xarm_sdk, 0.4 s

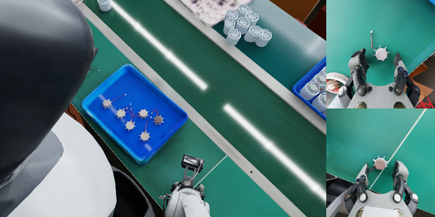R 264 -183 10, 30 17 -94, 50 -87 0, 70. L 277 448 10, 18 -30 -94, -87 -50 0, 73. Camera 141 -187 967, 25 27 -93, 73 -68 0
right.set_servo_cartesian([263.5, -182.8, 9.8, -180.0, -20.0, 29.8])
right.set_gripper_position(492)
left.set_servo_cartesian([276.8, 447.8, 9.7, -179.9, -20.4, -60.0])
left.set_gripper_position(513)

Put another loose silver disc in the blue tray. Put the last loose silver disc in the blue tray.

right.set_servo_cartesian([263.7, -180.5, 7.2, -179.9, -20.4, 29.8])
right.set_gripper_position(122)
left.set_servo_cartesian([276.6, 446.7, 5.1, -179.8, -20.3, -60.2])
left.set_gripper_position(133)
